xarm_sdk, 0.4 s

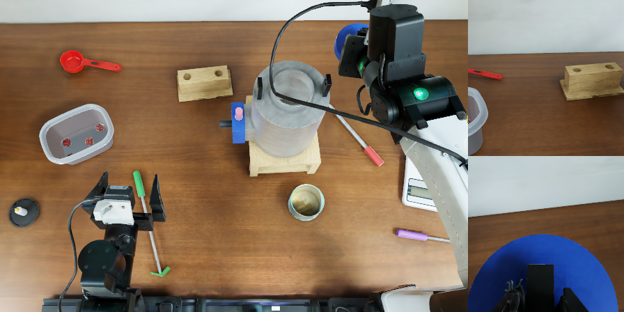R 456 -185 323, 82 -7 -57, -11 -99 -4, 13. L 244 240 183, 99 -2 -13, -2 -100 0, 95. Camera 30 33 898, 35 1 -94, 1 -100 -1
right.set_servo_cartesian([455.8, -185.2, 323.1, -175.9, -55.0, -9.8])
right.set_gripper_position(113)
left.set_servo_cartesian([243.9, 239.8, 183.4, -179.4, -82.6, -1.8])
left.set_gripper_position(850)

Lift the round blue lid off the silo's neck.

right.set_servo_cartesian([469.7, -216.4, 276.2, -179.7, -52.6, -9.8])
right.set_gripper_position(0)
left.set_servo_cartesian([243.9, 239.7, 183.6, -179.3, -82.7, -1.9])
